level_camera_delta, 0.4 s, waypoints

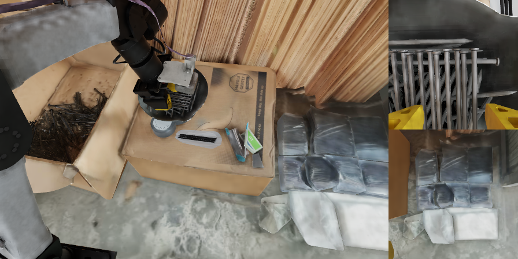R 379 244 157, 4 89 46, 99 1 -11, 94. L -89 460 342, 31 95 -4, -25 4 -97, 44. Camera 735, -6 88 47, 100 6 0

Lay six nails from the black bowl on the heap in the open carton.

L499515499500500501501
